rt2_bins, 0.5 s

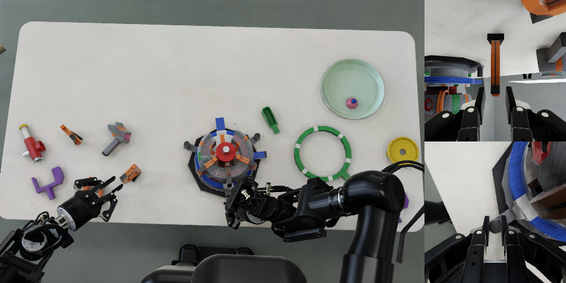R 255 -13 47, 18 42 -89, 92 -40 -1, 18. L 280 299 96, 63 -59 -51, 68 73 0, 28. Camera 140 29 1358, 21 1 -98, 5 -100 0

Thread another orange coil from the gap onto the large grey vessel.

0 144 90 128 128 129 129 205 138 119 121 128 128 128 175
